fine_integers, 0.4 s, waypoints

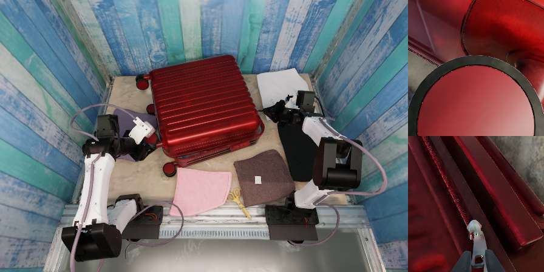R 410 -230 145, 58 60 -55, -31 -47 -83, 8. L 226 245 196, 46 -46 -76, -70 -71 1, 55. Camera -170 18 947, 50 2 -87, 0 -100 -2
40990,-23049,14535,-20808,7207,-4963,839,22599,24454,19565,25181,-10258,9261,5519

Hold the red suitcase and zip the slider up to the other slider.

43860,-22588,13872,-20994,7380,-6589,0,22379,24300,19682,25014,-10617,9076,2712
